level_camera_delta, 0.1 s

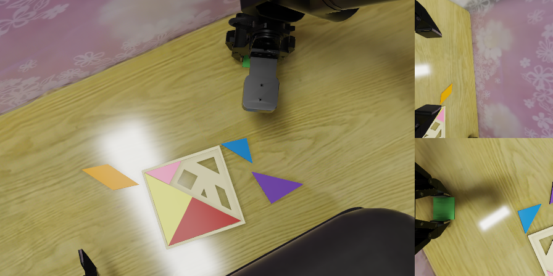R 81 1069 313, -1 100 0, -100 -1 10, 41. L -216 889 -15, -25 57 79, 95 -1 31, 107. Camera 1080, 0 99 16, 100 0 0

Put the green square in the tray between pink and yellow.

R501486498500500499495
